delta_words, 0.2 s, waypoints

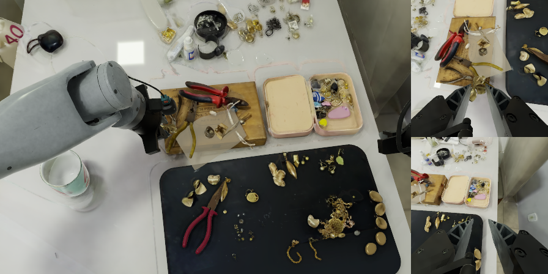R 361 696 338, -12 83 55, 98 1 20, 28. L -90 768 383, 34 91 22, 23 14 -96, 27. Camera 830, 0 90 43, 100 0 0

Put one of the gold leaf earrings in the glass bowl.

R right 0 close 1 L left 29 up 2 away 20 ccw 8 tipright 3 close 5
